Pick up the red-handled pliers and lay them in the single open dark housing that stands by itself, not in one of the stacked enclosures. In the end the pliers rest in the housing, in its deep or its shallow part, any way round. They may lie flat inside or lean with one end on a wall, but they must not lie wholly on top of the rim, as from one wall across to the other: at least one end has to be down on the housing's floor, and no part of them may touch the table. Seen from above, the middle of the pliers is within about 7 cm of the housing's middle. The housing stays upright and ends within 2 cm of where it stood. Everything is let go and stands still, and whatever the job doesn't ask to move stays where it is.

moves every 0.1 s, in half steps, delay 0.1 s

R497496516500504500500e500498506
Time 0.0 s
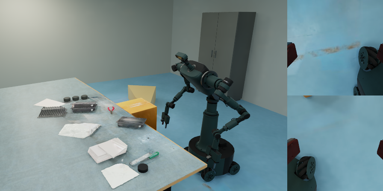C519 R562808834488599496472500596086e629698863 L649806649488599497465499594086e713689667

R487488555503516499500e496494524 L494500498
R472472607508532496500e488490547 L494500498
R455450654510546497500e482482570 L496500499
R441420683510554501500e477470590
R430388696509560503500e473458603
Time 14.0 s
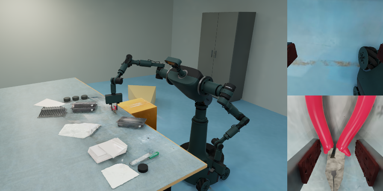C519 R433699712500600501595500533037e465590765 L642806608489599494441499581086e700689642

R500476500
R500472500
R500472500
R499472502
R499470502
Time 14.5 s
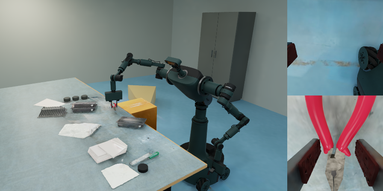C519 R433692712500600501595500533037e466587766 L642806608489599494441499581086e700689642

R500472500
R500486500
hold
hold
hold
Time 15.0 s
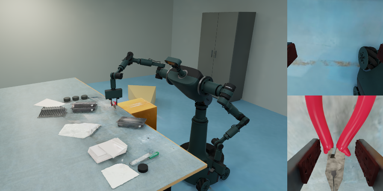C519 R433688712500600501594500533037e468585765 L642806608489599494441499581086e700689642

R510496471499486502490e503498485
R547488396494452505490e514496444
R600480314488414511490e530492399
R656476270487390513490e546494372
R690476276487386513490e557498369
R688482323488402511490e558500392
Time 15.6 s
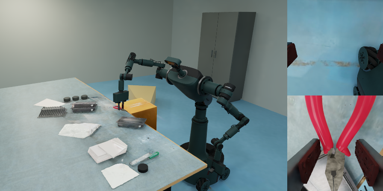C519 R456683674495599490554511584037e474584748 L642806608489599494442499581086e700689642

R632490394491438506490e542500432
R554496460496476502490e518500474
R509500494
hold
hold
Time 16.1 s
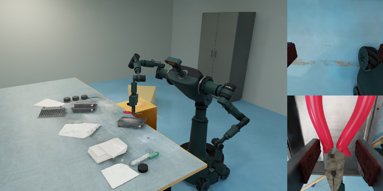C519 R479682654497599483517517597037e482584733 L643806608490599494441499581086e700689642

hold
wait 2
R498510499
R497524498
R497528498
R498518499
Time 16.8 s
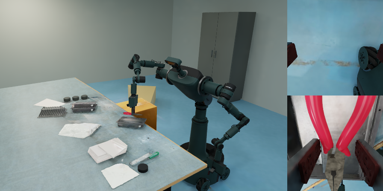C519 R479685654497599484518517597037e481586732 L642806608489599494441499581086e700689642

R498518499
R498526499
R500530500e505508489
R500518500e506502492
R500514500
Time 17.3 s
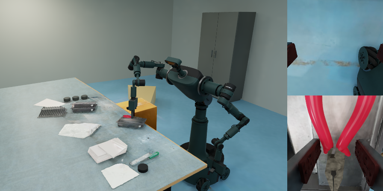C519 R478691653497599484518517597037e481588730 L642806608489599494441499581086e700689642

R499516502
R499516502
R500514500
R502510501
R502508501
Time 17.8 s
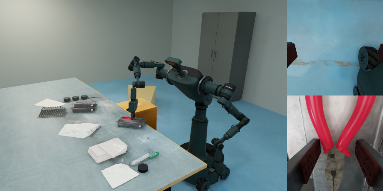C519 R478695653496599484518517597037e481590729 L642806608489599494441499581086e700689642

R499506502
hold
R500500500500500500518
R500500500500500500518
R500500500500500500514
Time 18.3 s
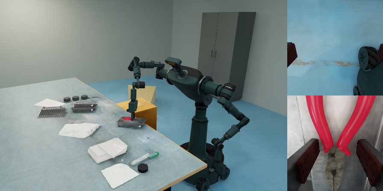C519 R478695653496599484518517597047e481590729 L642806608489599494441499581086e700689642

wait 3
R499496502
R501490503
R501482506500500500510
R499476504500500500510
R498474503500500500526
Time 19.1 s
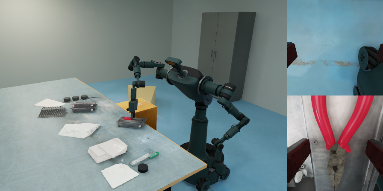C519 R478693653496599483518517597062e481589730 L642806608489599494441499581086e700689642

R501472503500500500522
R501470503500500500509
R499478502
R499492502
hold
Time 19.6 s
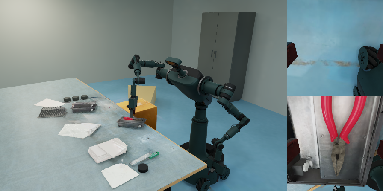C519 R478687654496599483517517597086e482585732 L642806608489599494441499581086e700689642

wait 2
R500484507503500502500e507488500
R498444528514500512500e528460502
R499400550523500523500e552430506
R503378563526502530500e567416512
R505386564524504529500e566426514
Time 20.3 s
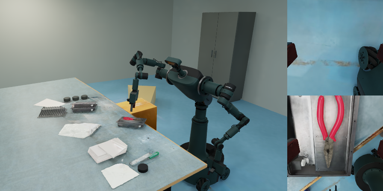C519 R478672662485599496517507598086e488577733 L642806608490599494441499581086e700689642

R504422547516504519500e545452512
R502468518505502506500e520480506
R499494504
hold
hold
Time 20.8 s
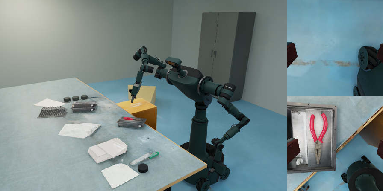C519 R479659669475597505518500598086e497567734 L642806608489599494441499581086e700689642

hold
hold
hold
hold
hold
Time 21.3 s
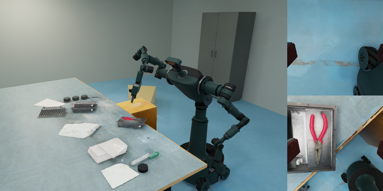C519 R479659669475597505518500598086e497567734 L642806608489599494441499581086e700689642

hold
hold
hold
hold
hold
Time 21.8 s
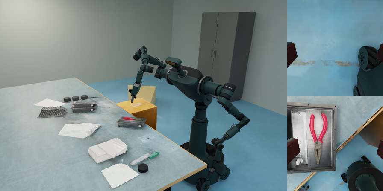C519 R479659669475597505518500598086e497567734 L642806608489599494441499581086e700689642

done
